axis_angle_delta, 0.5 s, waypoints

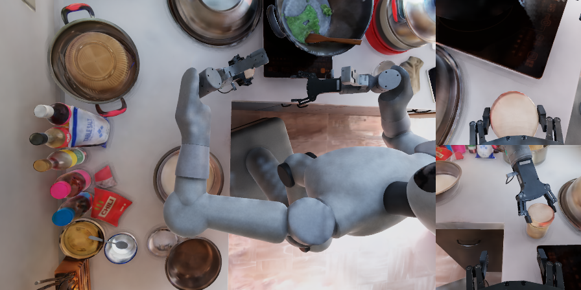R 329 19 153, 25 86 -44, 96 -28 0, 69. L 446 140 79, 11 -75 -65, -99 -15 0, 67. Camera 331 461 898, -12 -17 -98, -31 -93 20

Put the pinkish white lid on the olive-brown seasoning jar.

right position: 0.0 0.0 0.0; rotation: 0.68 -0.13 0.72 0.1; gripper: 7.0
left position: 0.0 0.0 0.0; rotation: 0.51 0.73 0.45 0.5; gripper: 7.0
